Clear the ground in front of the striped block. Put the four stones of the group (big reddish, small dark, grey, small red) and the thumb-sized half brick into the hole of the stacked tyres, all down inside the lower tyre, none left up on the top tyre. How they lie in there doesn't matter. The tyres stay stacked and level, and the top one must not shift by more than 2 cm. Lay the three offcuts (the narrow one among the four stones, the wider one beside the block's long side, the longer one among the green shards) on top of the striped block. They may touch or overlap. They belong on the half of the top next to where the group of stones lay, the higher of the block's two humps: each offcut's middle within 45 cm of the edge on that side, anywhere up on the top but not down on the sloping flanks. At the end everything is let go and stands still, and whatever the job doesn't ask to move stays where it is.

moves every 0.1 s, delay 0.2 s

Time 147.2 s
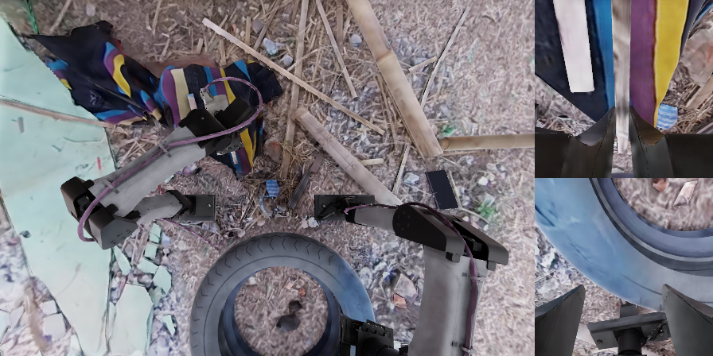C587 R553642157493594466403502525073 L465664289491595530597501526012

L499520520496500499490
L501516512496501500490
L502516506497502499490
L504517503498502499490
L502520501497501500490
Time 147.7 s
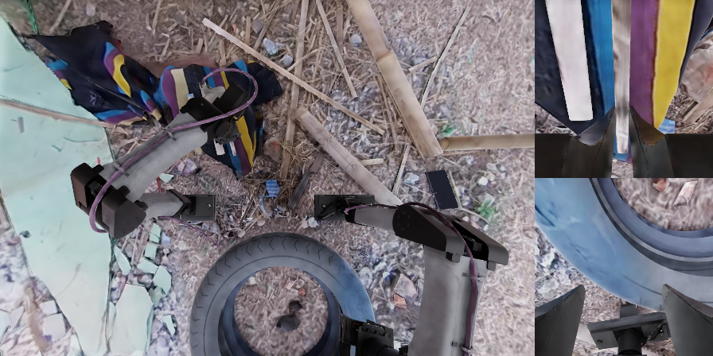C587 R553642157493594466403502525073 L465667295492595529596500527012

L499523496495501501490
L497525494494501502490
L496525493494501502490
L496525493495501502490
L496526493495501502490
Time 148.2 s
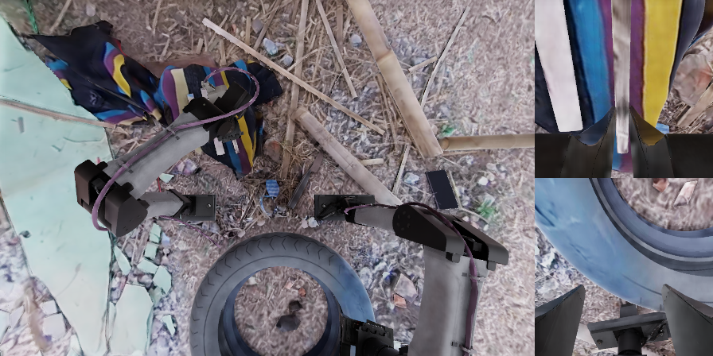C587 R553642157493594466403502525073 L466670297494595531596498526012

L496523493495501502490
L496519493494501502490
L496517493495501502490
L496516494495501502490
L496516494495501502490
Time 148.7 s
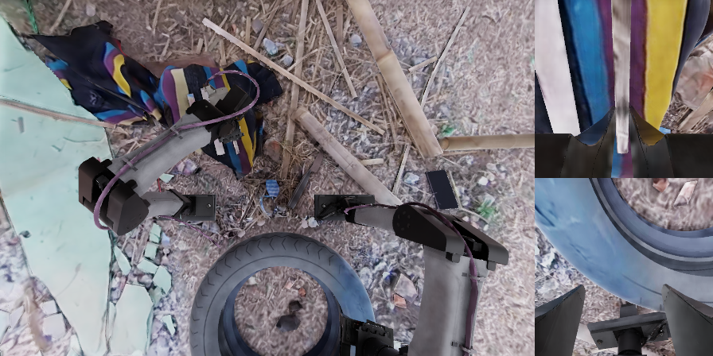C587 R553642157493594466403502525073 L466672296494595531596498526012

L496516494495501502490
L497513494496501502490
L498507496
L500503498
L500503498
L499502498
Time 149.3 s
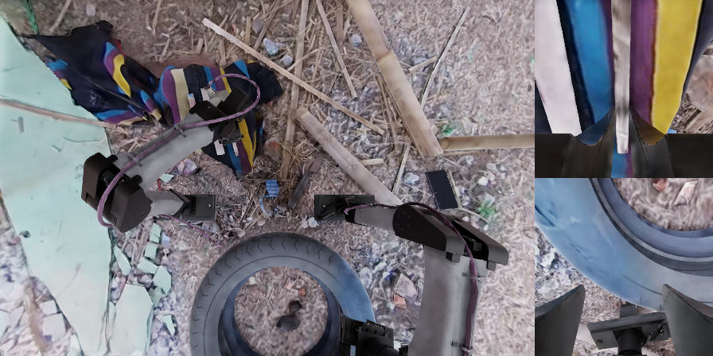C587 R553642157493594466403502525073 L465675295492596528597500525012

L499502498
L500502499
L500502499
L500502499
L500502499
L499501499
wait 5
L499501499499500500540
L499501499499500500540
L499502498499500501540
L490503497499499505538
L490503497499499505532
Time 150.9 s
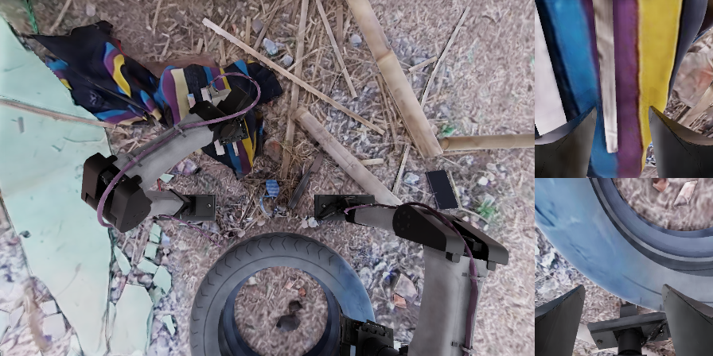C587 R553642157493594466403502525073 L468675296498596528597495525054

L486505496499499507515
L484506495499499508500
L485506495499499508500
L486505496499499507500
L486490497500499506500
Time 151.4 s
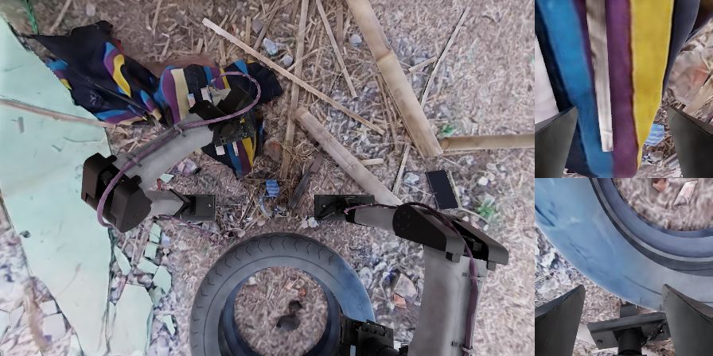C587 R553642157493594466403502525073 L469675296500596528597493525085

L488476498502500504500
L494466499502505504500
L508455509506510500500
L520456517508517498500
L524465518508522498500
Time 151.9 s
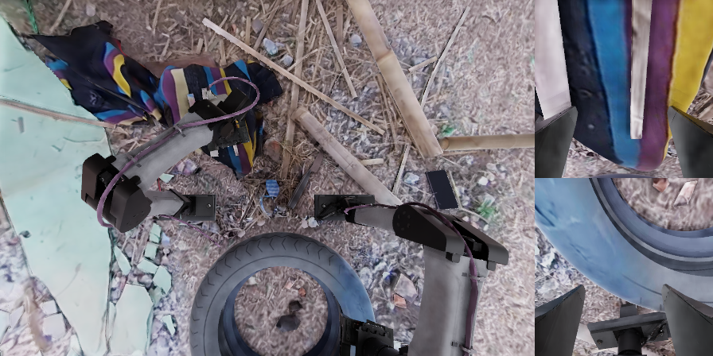C587 R553642157493594466403502525073 L463672290489598519597507522085

L525477513505526500500
L525485510503528501500
L526487509503528501500
L527486509502529500500
L529484508502529499500
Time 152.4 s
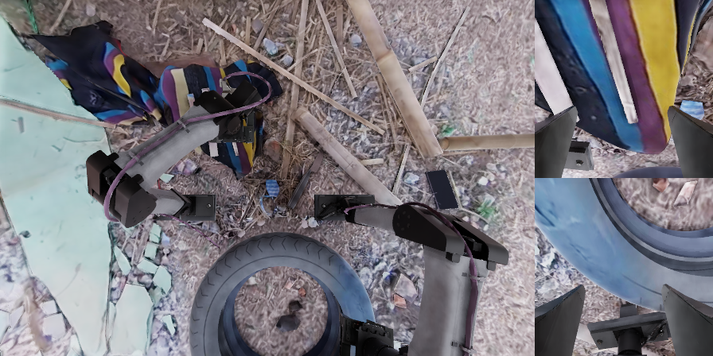C587 R553642157493594466403502525073 L468669292491597520599511493085

L530484508502529498500
L531484507502529498500
L531485507501529498500
L531485506501529498500
L531485506501529497500
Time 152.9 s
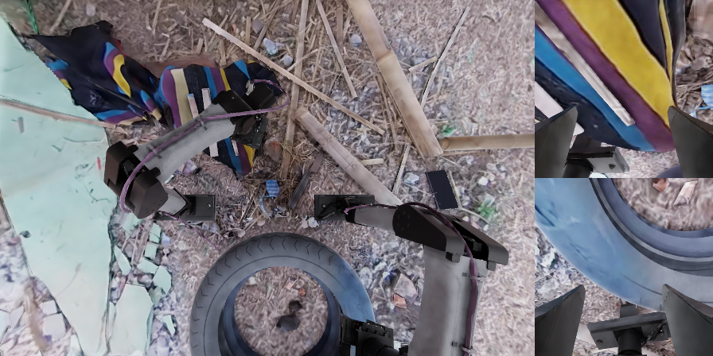C587 R553642157493594466403502525073 L474670293491598519590516459085

L532484506501529497500
L532484506501529496500
L532485505501530496500
L531485504501530496500
L532486504501530496500
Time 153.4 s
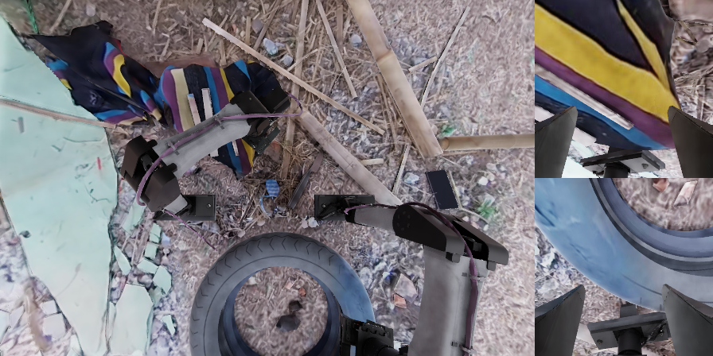C587 R553642157493594466403502525073 L480671292493598516570517430085

L532487505501529496500
L532489504500529495500
L532490504500530495500
L533492503500530495500
L535494503500530495500
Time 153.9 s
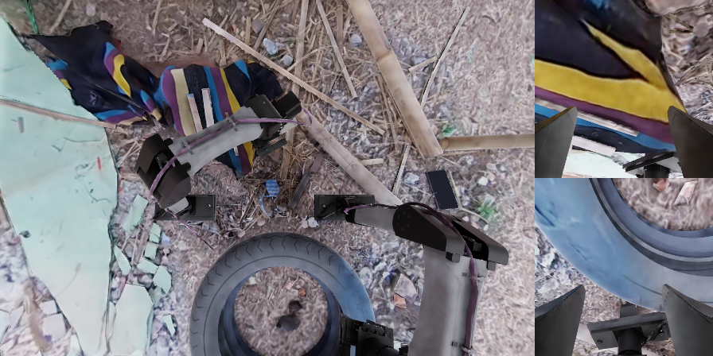C587 R553642157493594466403502525073 L485672292494599514541515410085

L535497503499530494500
L535499504498530493500
L536500504498529492500
L538501504498530492500
L537501503498530491500
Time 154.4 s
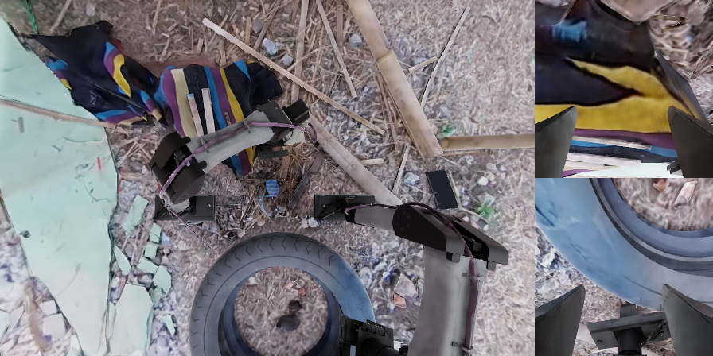C587 R553642157493594466403502525073 L490678291495600508507508401085

L536502503498530491500
L534500503498530491500
L532500502498530491500
L531500502498530490500
L530500501498530490500
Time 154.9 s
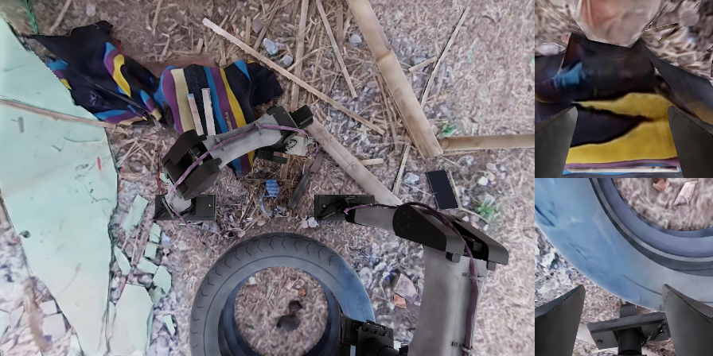C587 R553642157493594466403502525073 L494685291496600502473500404085

L526506499497531490500
L523512497496530491500
L519509496497523493500
L518507497498516494500
L518505498499510493500
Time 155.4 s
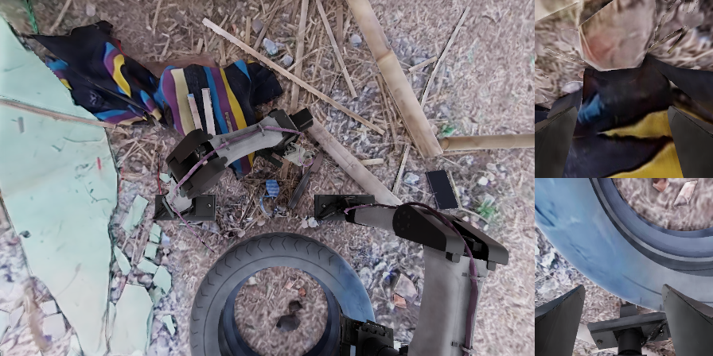C587 R553642157493594466403502525073 L498691291500600497443497418085

L518505498499507493500
L516504497499505494500
L517502498499504494500
L517501498500503493500
L517501498500503493500
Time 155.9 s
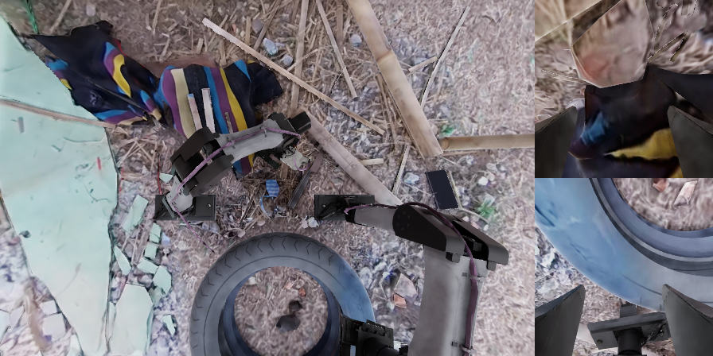C587 R553642157493594466403502525073 L498695291500600495437496422085

L516501498499503494500
L516498498499503494500
L517496499500502494500
L517493499500502493500
L517493499500502493500
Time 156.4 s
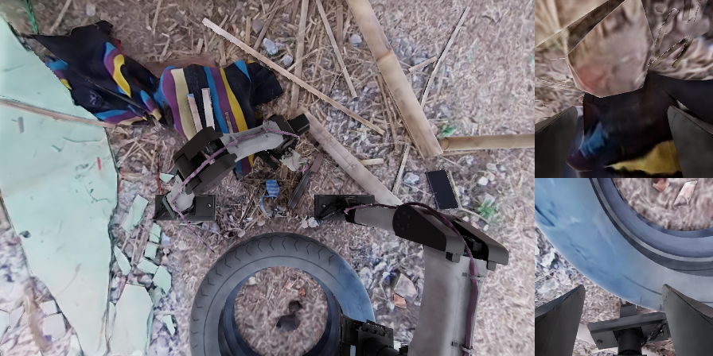C587 R553642157493594466403502525073 L498698291500600495436496423085

L517493499500502494500
L517492499500501493500
L516492500501501494500
L514492500501501495500
L510492501501500497500
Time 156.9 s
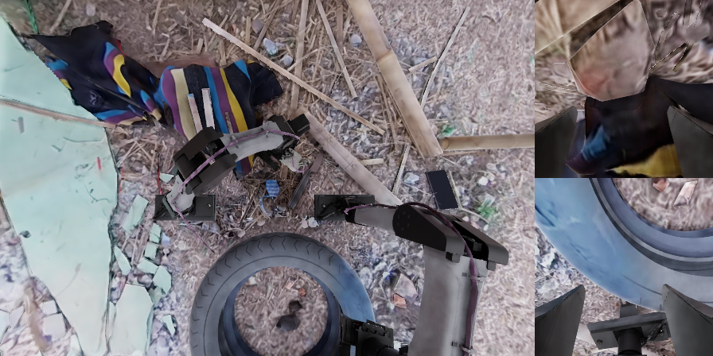C587 R553642157493594466403502525073 L500699291503600494435497424085

L508492503501500497500
L505493504
L502495503
L501496502
L501496502
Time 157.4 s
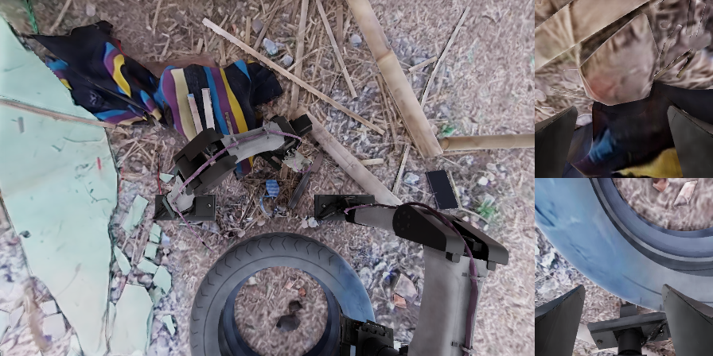C587 R553642157493594466403502525073 L502698290505600494434499425085

L500497502
L500497501
L500498501
L499498501
L499498501
L500498501
L500498501
L500498501
L500498501
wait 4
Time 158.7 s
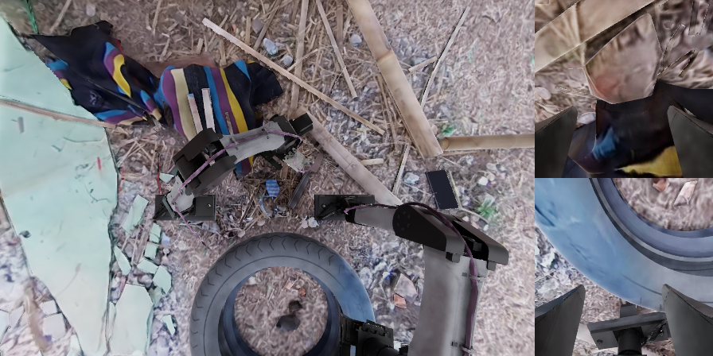C587 R553642157493594466403502525073 L503697291506600494434500425085

L499511501501499500500
L499520502501498500500
L497521501
L490528496498498504500
L487533494498498506500
L485536492497498506500
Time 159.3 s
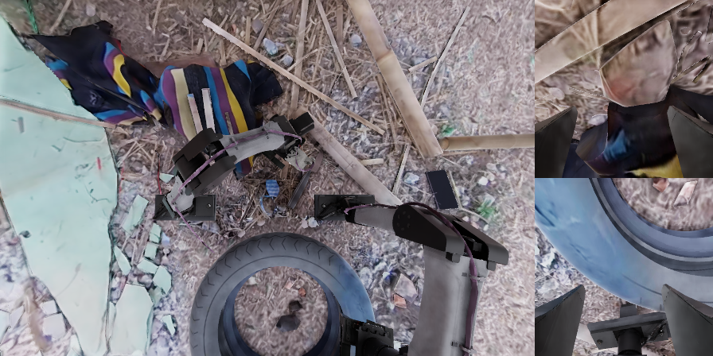C587 R553642157493594466403502525073 L506697293512599498434506425085

L483538491496498507500
L483535491496498508500
L484534491496498508500
L485533491496498507500
L485533492497498507500
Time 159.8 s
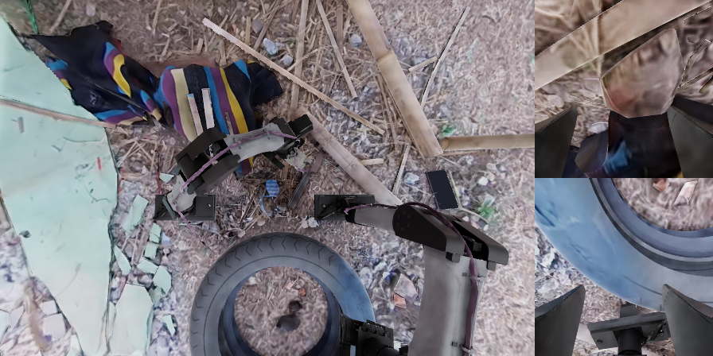C587 R553642157493594466403502525073 L506701293512599498435506425085

L484533492497498507500
L483531491496498507500
L482529491496498507500
L483530491496498507500
L483530490496499507500
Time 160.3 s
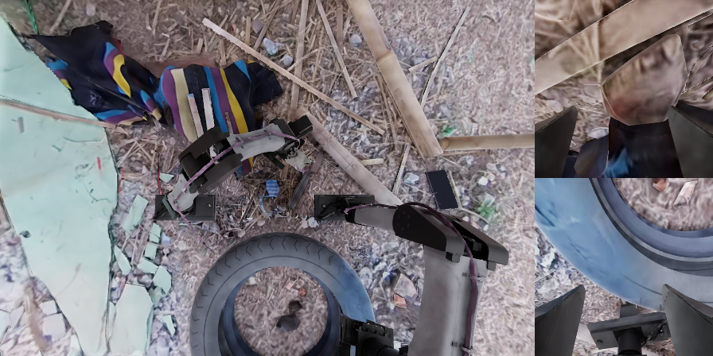C587 R553642157493594466403502525073 L507703293513599498435507424086

L483529490496499507500
L483529490496499507500
L483529490496499507500
L483529490496499507500
L483529490496499507500
L483529490496499507500
L483529490496499507500
L483529490496499507500
L483529490496499507500
L483529490496499507500
L500500500500500500500
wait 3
L499496500
L498491499
L496490497499500502500
L494489496499500503500
L497488498
L499488500500499500500
L497490500500499501500
L496491499500499501500
L499492500
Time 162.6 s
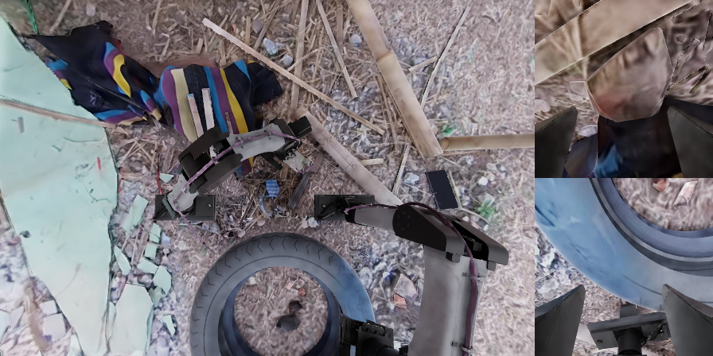C587 R553642157493594466403502525073 L503703291507600495435501424086

L500492501
L499492501
L499492501
L500492500
L499492500
L499493500
L499496500
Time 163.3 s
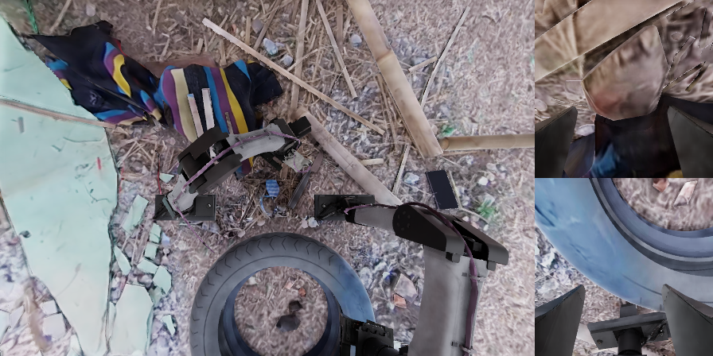C587 R553642157493594466403502525073 L503702291507600495435501424086

L498499500
L498501500
hold
hold
L497504500499499502500
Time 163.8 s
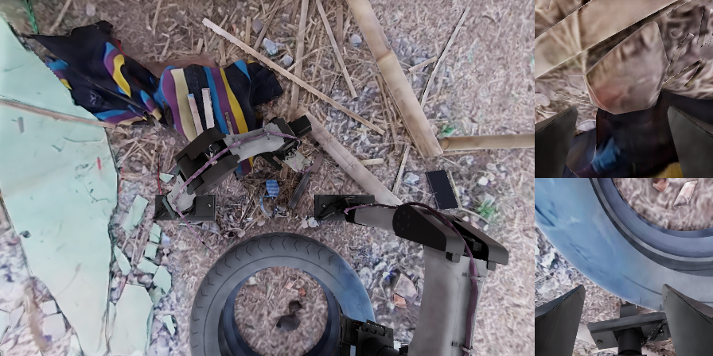C587 R553642157493594466403502525073 L503700291508600496435502424086

L495507500499497503500
L497510500499498502500
L498513501
L497516500
L497519500
L496522499
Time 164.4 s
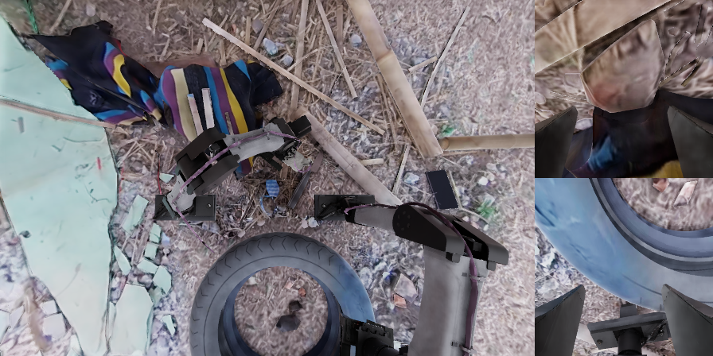C587 R553642157493594466403502525073 L503700291507600496436501423086

L494525498498499503500
L493527497498499504500
L493528497498499504500
L493526497498500504500
L493525497498500504500
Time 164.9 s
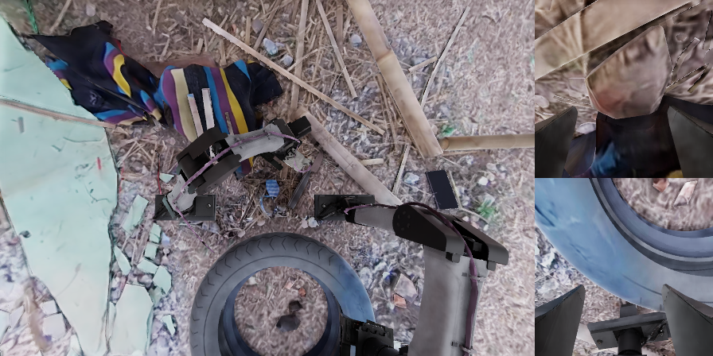C587 R553642157493594466403502525073 L503703292508600497437503422086

L493526497498500504500
L493525497498500504500
L493522497497500504500
L493520497497500503500
L494518497498500503500
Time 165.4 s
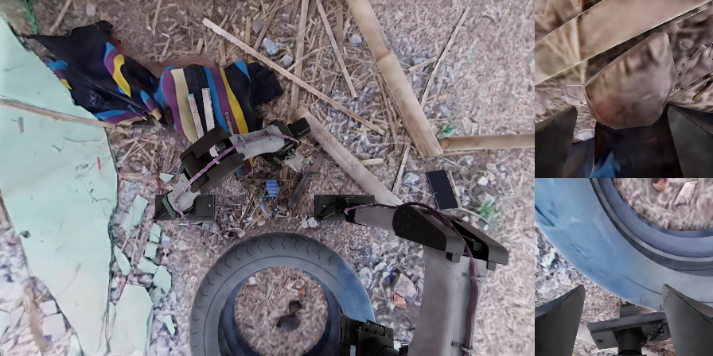C587 R553642157493594466403502525073 L503706292508600497437503422086

L494517497498500503500
L494517497498500503500
L494515497498500503500
L496509498
L499503500
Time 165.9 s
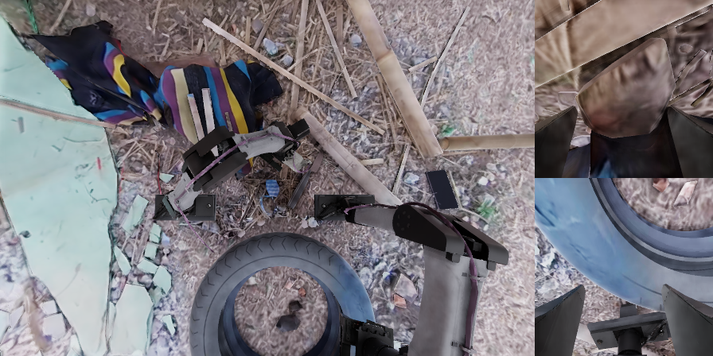C587 R553642157493594466403502525073 L502709291505600495437500422086

hold
hold
L499501500500500500475
L499501500500500500475
L498501499499500501481
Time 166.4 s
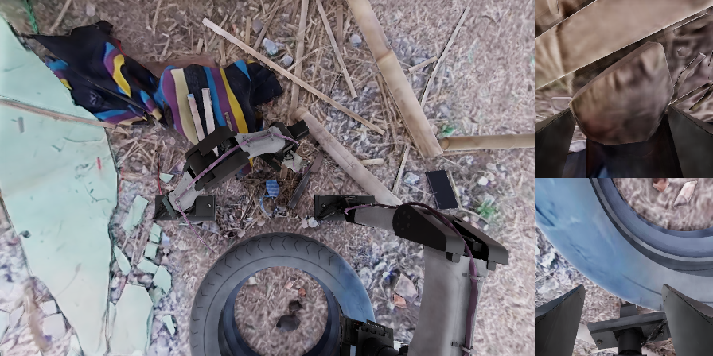C587 R553642157493594466403502525073 L502710291506600496437500422080

L498501499499500501481
L499501499499500500481
L506487506502500497490
L512474511505500494490
L512468510505500494490
L510463509505500495490
L510457508504500496490
L512451508503500496490
L517450509503500496490
L520452509503500496490
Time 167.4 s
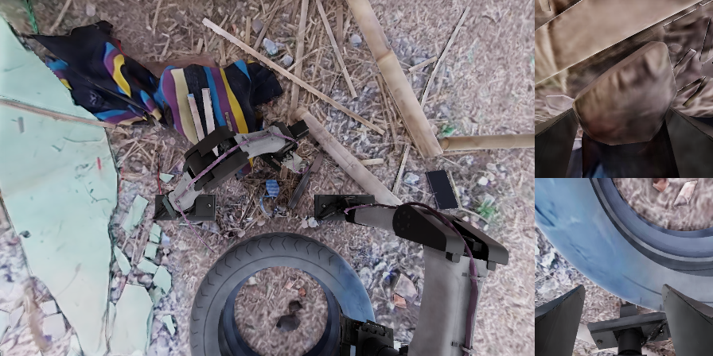C587 R553642157493594466403502525073 L501708290502600492437496422080

L521458511505500494490
L522465512506500492490
L521470511506500492490
L520470511506500492490
L520470511506500492490
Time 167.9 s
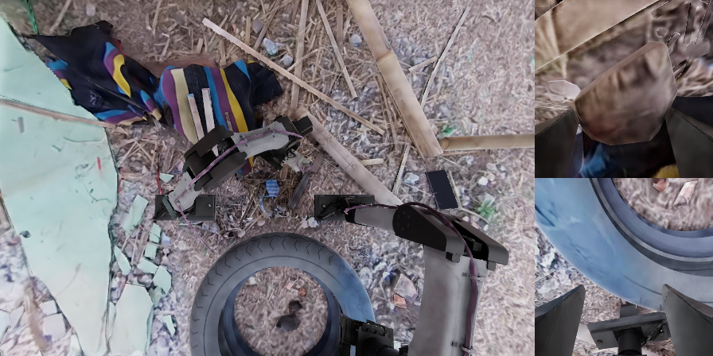C587 R553642157493594466403502525073 L500703289498599490437491423080

L520471511506500492490
L517474509506500493490
L512478506505500495490
L507485505503500497490
L503493502
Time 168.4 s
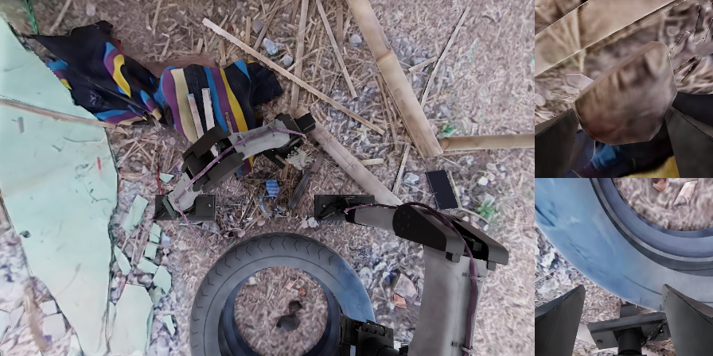C587 R553642157493594466403502525073 L504698292504600494437497422080

hold
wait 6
L500493487500501500490
L502485475499502500490
L502478464499503499490
L502476460498504499490
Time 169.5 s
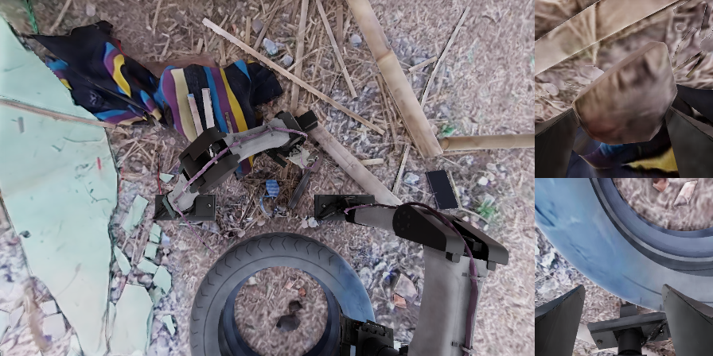C587 R553642157493594466403502525073 L506694291505600495437500422080

L499478460497503500490
L496481461497502500490
L495482460496502500490
L495481459496502500490
L496481459496503500490
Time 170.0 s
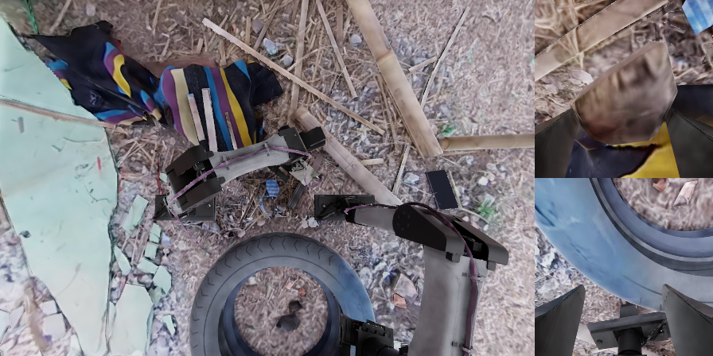C587 R553642157493594466403502525073 L507682276507600496432501426080

L496482459496503499490
L495483459495503500490
L494484459495502500490
L495484459495502500490
L495484458495503499490
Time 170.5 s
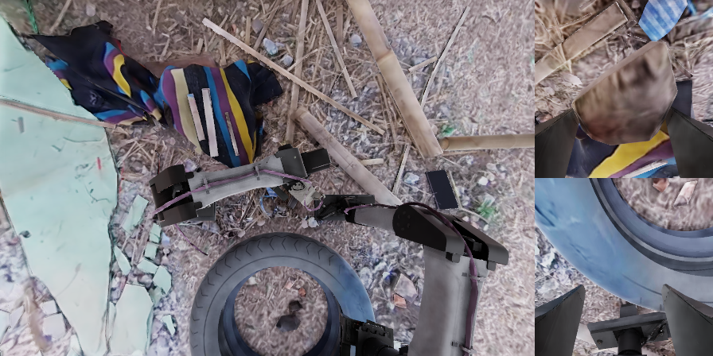C587 R553642157493594466403502525073 L506671262507600494428502431080

L494484458495503499490
L495484458496503499490
L494485458496503500490
L494486457496504500490
L496486458496504499490
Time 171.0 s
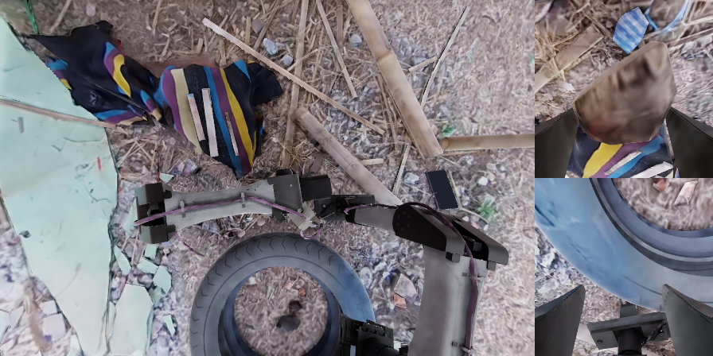C587 R553642157493594466403502525073 L504662248510599493424503435080

L498484458497504497490
L499483458497504497490
L499482457497504497490
L500482458498503496490
L501483458498503496490
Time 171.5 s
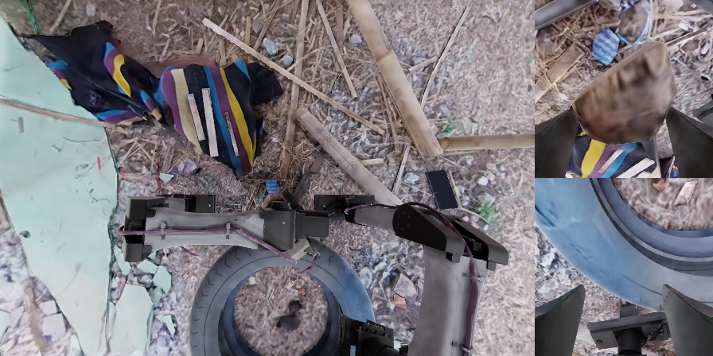C587 R553642157493594466403502525073 L500655230509599491418502442080

L500484458499503496490
L500486459499503496490
L500487459500503497490
L501488460500502497490
L502490459500502496490
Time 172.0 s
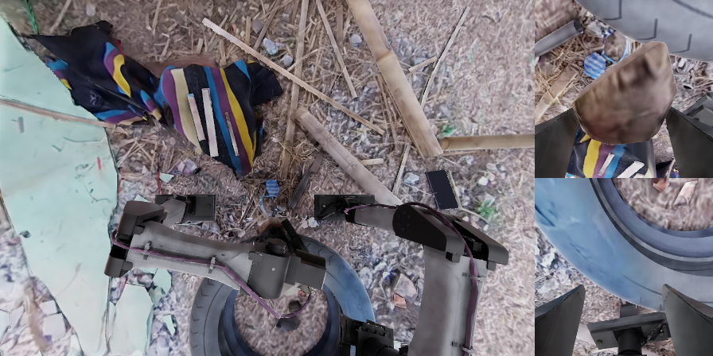C587 R553642157493594466403502525073 L497649212512599489414505449080

L503495458501502497490
L502499458502502499490
L504503457502501500490
L505508457503501500490
L505511457503500500490
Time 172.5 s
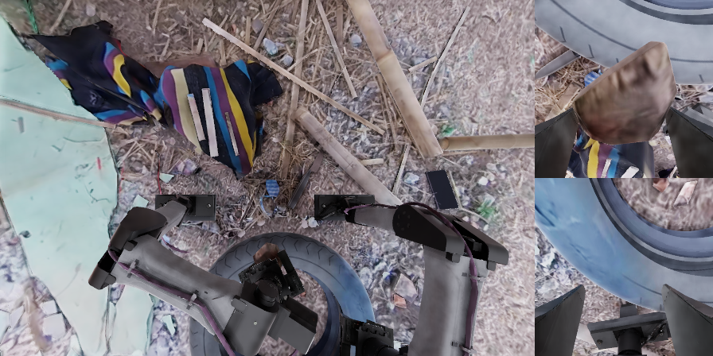C587 R553642157493594466403502525073 L495643195518598487411510455080

L505513457503500500490
L505515457503499501490
L505519458504498501490
L506523458504498501490
L506528460503497501490
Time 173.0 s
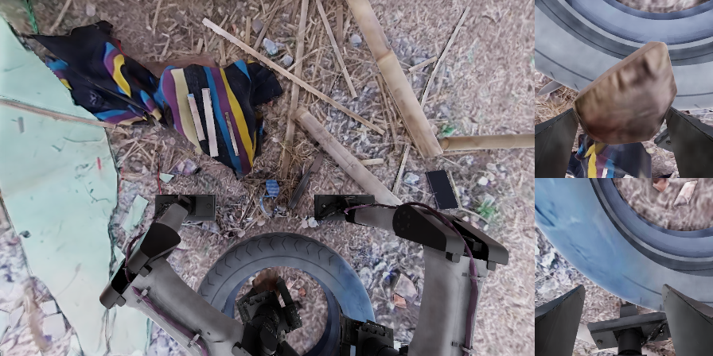C587 R553642157493594466403502525073 L495644177519598488410512458080

L506531461503496502490
L507536464502495502490
L508539465502494502490
L507543470502493503490
L508546472501492504490
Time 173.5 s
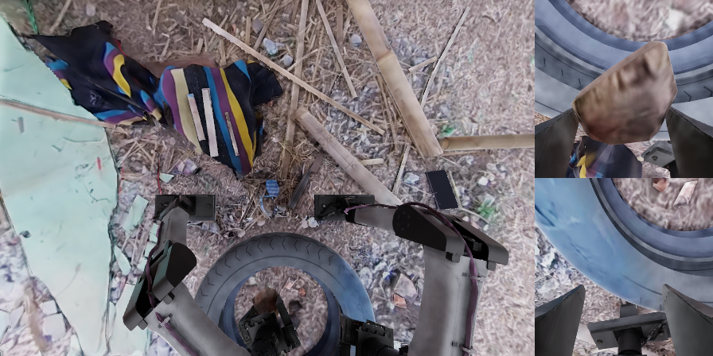C587 R553642157493594466403502525073 L494653163517598491411511456080

L507549475501491504490
L506550477500491505490
L504552478500491505490
L503553480500491506490
L501556483501492507490
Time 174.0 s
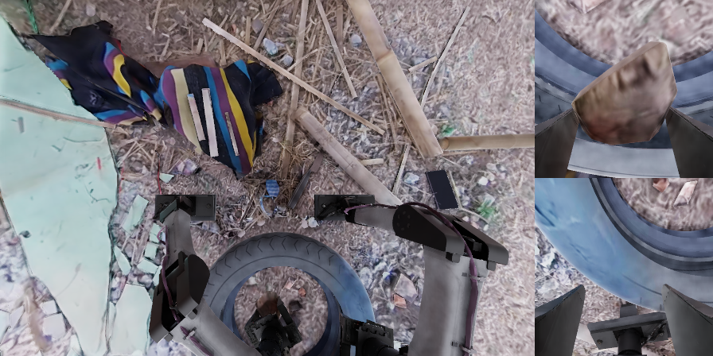C587 R553642157493594466403502525073 L497667154515599493415509447080

L500558485501492508490
L499558486500492507490
L499558487499492507490
L496544492500494507490
L492546497502495508490
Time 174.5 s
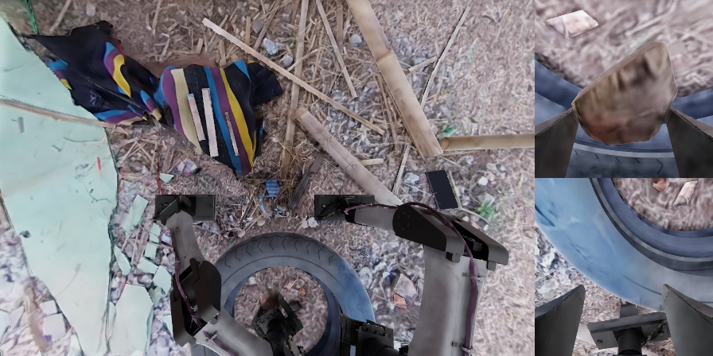C587 R553642157493594466403502525073 L499684148513599492421506438080

L493547498502496508490
L494548498501497507490
L492541501502498507490
L492538503502499507490
L492537504502499506490
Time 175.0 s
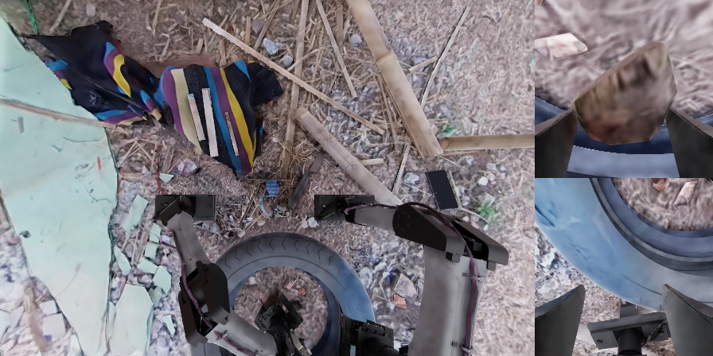C587 R553642157493594466403502525073 L499693146511599492424503435080

L492538504502499506490
L491539506504499507490
L490538506504500507490
L492536505503500506490
L493534504502500505490
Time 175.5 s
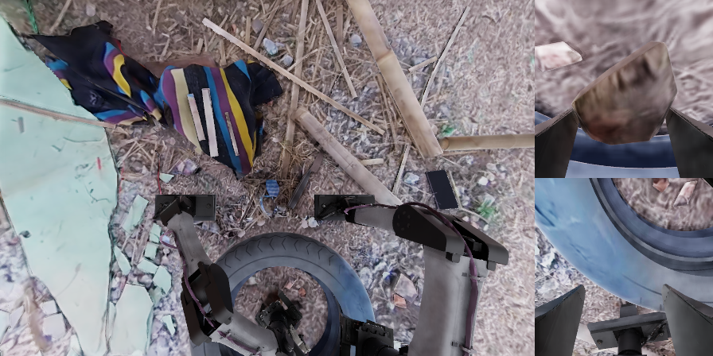C587 R553642157493594466403502525073 L499697146510599493425503434080

L492533505502500505490
L490532507503500506490
L490530507503500506490
L491528506503500506490
L491527506503500506490
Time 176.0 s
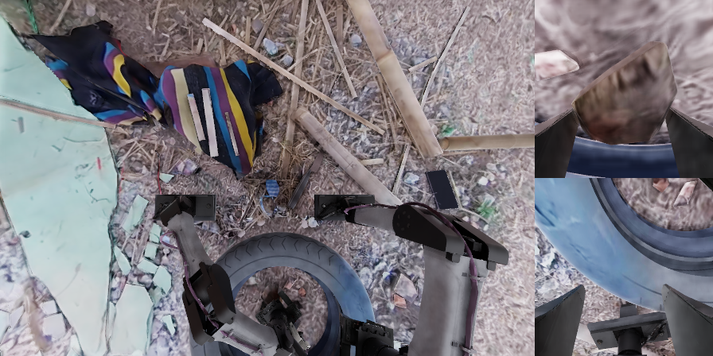C587 R553642157493594466403502525073 L500700145510599492425503434080

L491527506503500506490
L491526506503500506490
L492522505502500505490
L495514504501500503490
L498505501
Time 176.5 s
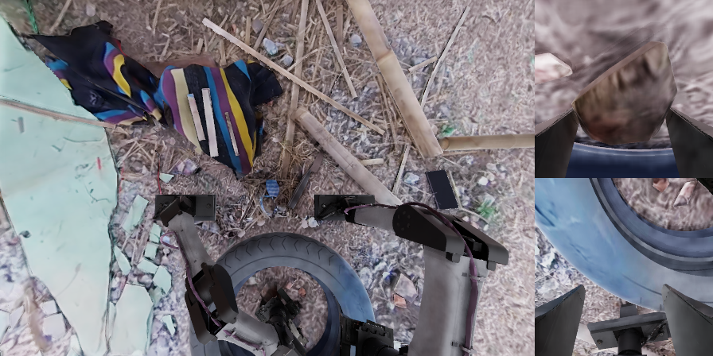C587 R553642157493594466403502525073 L498705147507600495425501434080

hold
hold
hold
hold
L501499500500500500514
L500499500500500500507
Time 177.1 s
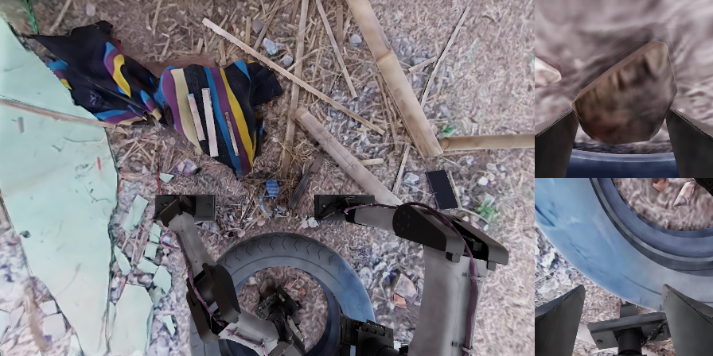C587 R553642157493594466403502525073 L497707147505600495425500434080

L500499500500500500506
hold
hold
hold
L502485498499500498500
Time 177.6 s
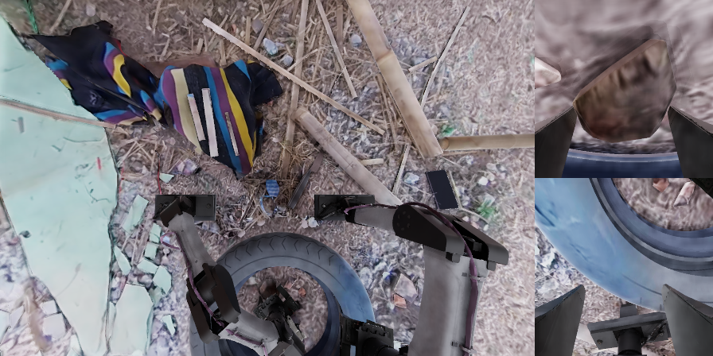C587 R553642157493594466403502525073 L497707147505600495425500434086

L505472496497500497500
L504458497497500497500
L504446497497500497500
L504441496494500495500
L503442497493500493500
L499445501493500493500
L494451507495500495500
